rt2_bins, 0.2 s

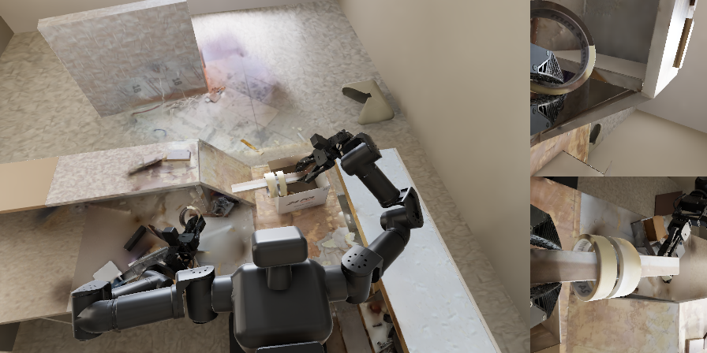R 447 -131 368, -8 70 -71, 99 12 0, 38. L 387 302 203, 91 -26 -32, -18 -95 27, 14. Camera -184 34 1356, 55 -3 -84, -9 -100 -3

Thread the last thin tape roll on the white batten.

0 128 124 136 128 128 128 255 120 114 152 119 97 99 255
